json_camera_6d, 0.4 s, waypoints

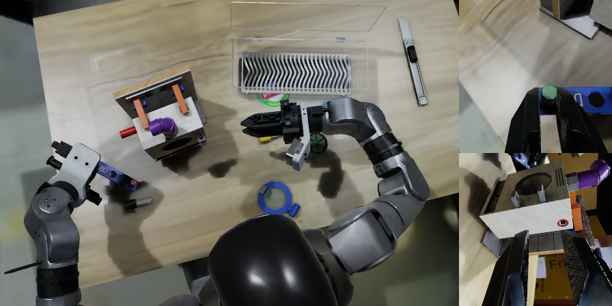R 34 -47 818, -99 10 13, -16 -41 -90, 25. L -259 14 854, 16 -47 87, 86 50 12, 10. Camera 931, 0 -17 -99
{"right": {"position": [0.034, -0.047, 0.818], "rotation": [0.039, 0.908, -0.417, -0.158, -0.407, -0.900], "gripper": 0.025}, "left": {"position": [-0.259, 0.014, 0.854], "rotation": [0.493, -0.723, -0.485, 0.856, 0.503, 0.120], "gripper": 0.010}}

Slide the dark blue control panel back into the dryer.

{"right": {"position": [0.042, -0.043, 0.826], "rotation": [-0.009, 0.768, -0.641, -0.157, -0.634, -0.757], "gripper": 0.024}, "left": {"position": [-0.235, 0.031, 0.839], "rotation": [0.810, -0.563, -0.166, 0.587, 0.780, 0.219], "gripper": 0.000}}
